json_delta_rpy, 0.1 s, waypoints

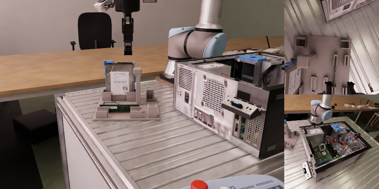R 253 -391 222, 0 0 -100, 91 -42 0, 23. Camera 1002 -742 357, -83 45 -33, 47 88 0

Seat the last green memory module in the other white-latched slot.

{"arm": {"position": {"x": -17.0, "y": -28.9, "z": -70.9}, "rotation": {"roll": 0.0, "pitch": 0.0, "yaw": 0.5}, "grip": 0.29}}
